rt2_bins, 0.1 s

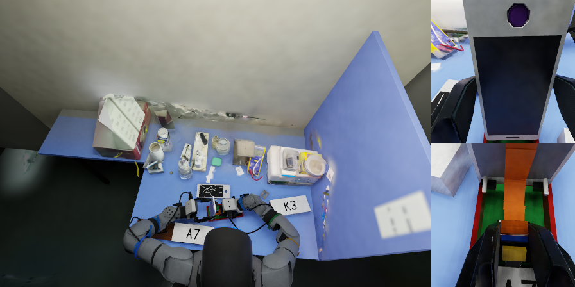R 228 20 20, -18 76 -62, 97 24 2, 23. L 217 62 108, 23 -97 -11, -97 -23 0, 64. Camera 6 42 1026, 50 2 -87, 8 -100 2

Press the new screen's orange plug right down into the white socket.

0 128 127 127 128 128 128 200 128 128 127 129 128 128 91
